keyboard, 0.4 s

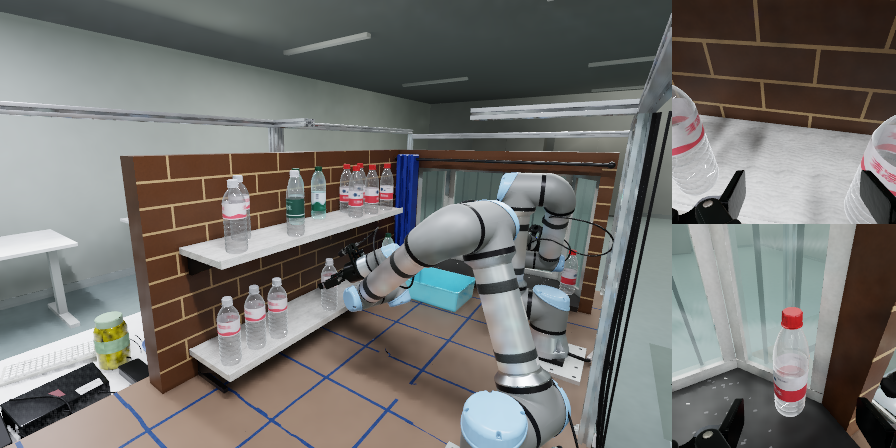R 1022 514 1589, 85 42 33, 36 0 -93, 87. L -38 501 1217, -76 48 44, 49 -2 87, 88. Camera 774, 0 22 97, 100 0 0

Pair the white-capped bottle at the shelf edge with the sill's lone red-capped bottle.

L> a50 f4 s52 q21 j4
